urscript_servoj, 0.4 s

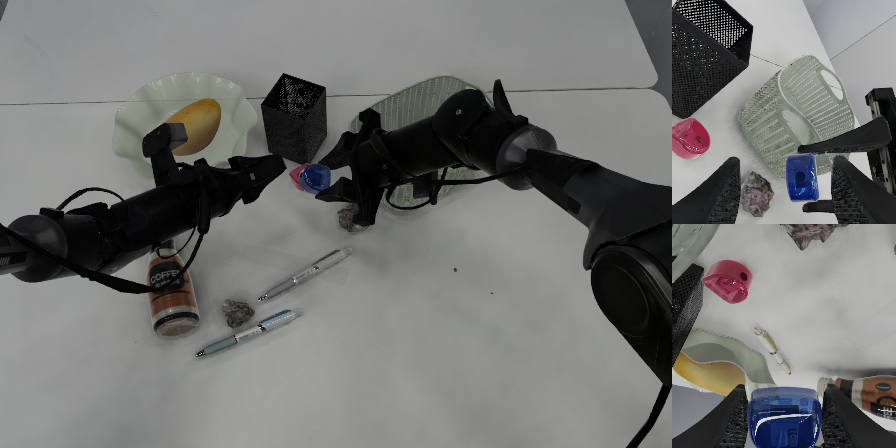R joints 22 124 -88 55 42 73, 431 -2 115, 21 67 -71, -97 7 -22, 35. L joints -17 109 -49 43 -44 -73, 425 80 147, 65 -69 -32, -29 -62 73, 45. Camera 22 -14 695, 51 0 -86, 1 -100 0
servoj([0.3829, 2.1622, -1.5428, 0.9658, 0.7315, 1.2813]) # right
rq_move(164) # right
servoj([-0.2886, 1.9039, -0.8584, 0.7582, -0.7731, -1.2739]) # left
rq_move(139) # left

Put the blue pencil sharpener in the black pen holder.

servoj([0.3850, 2.1687, -1.5690, 0.9874, 0.7207, 1.2955]) # right
rq_move(181) # right
servoj([-0.2757, 1.9480, -0.8625, 0.8306, -0.8810, -1.3911]) # left
rq_move(142) # left
